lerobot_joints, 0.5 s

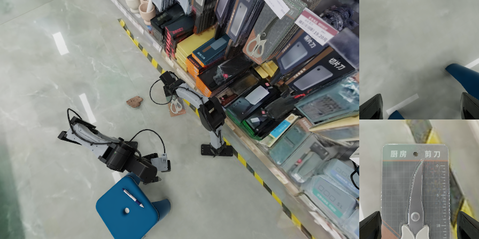R joints 43 113 90 -40 13 23, 378 -11 99, 47 13 -87, 29 -96 2, 69. L joints -115 81 89 -71 -1 -38, -133 14 255, -18 -42 -89, -95 -17 28, 72. Camera -108 -102 957, 31 4 -95, 5 -100 -3
{"right_j1.pos": 42.8, "right_j2.pos": 113.4, "right_j3.pos": 90.0, "right_j4.pos": -40.1, "right_j5.pos": 13.1, "right_j6.pos": 22.5, "right_grip.pos": 70, "left_j1.pos": -114.6, "left_j2.pos": 81.0, "left_j3.pos": 89.4, "left_j4.pos": -70.9, "left_j5.pos": -0.8, "left_j6.pos": -37.8, "left_grip.pos": 74}

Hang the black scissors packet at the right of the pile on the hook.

{"right_j1.pos": 42.8, "right_j2.pos": 116.0, "right_j3.pos": 84.1, "right_j4.pos": -32.2, "right_j5.pos": 12.9, "right_j6.pos": 22.4, "right_grip.pos": 73, "left_j1.pos": -114.7, "left_j2.pos": 80.1, "left_j3.pos": 90.1, "left_j4.pos": -70.8, "left_j5.pos": -1.0, "left_j6.pos": -37.9, "left_grip.pos": 73}
